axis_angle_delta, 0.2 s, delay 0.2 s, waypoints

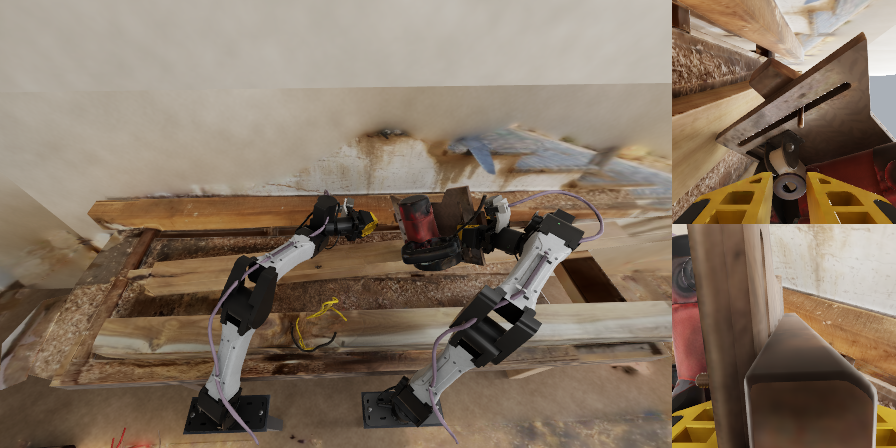R 379 -414 307, 73 58 -38, 58 -81 -13, 33. L 478 -186 204, 25 -95 -20, 5 -19 98, 17. Camera -61 -54 871, 63 -1 -78, -3 -100 0

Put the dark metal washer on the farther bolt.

right position: -0.2 -0.3 -0.8; rotation: 0.76 0.60 -0.25 4.4; gripper: 0.0
left position: 0.5 -3.1 1.0; rotation: -0.85 0.44 0.28 5.0; gripper: 0.0
